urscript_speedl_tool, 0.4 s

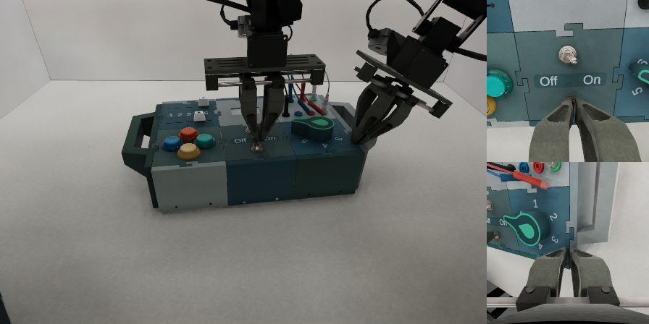R 174 240 406, -44 90 -4, 89 44 12, 0. L 23 226 395, 0 100 1, 99 0 13, 0. Camera 333, 0 58 82, 100 0 0

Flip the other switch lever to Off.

speedl(in_tool([0.001, 0.004, 0.009, 0.00, 0.00, 0.00]), a=5) # right
rq_move(255) # right
speedl(in_tool([0.091, 0.071, -0.001, 0.01, 0.00, 0.00]), a=5) # left
rq_move(255) # left
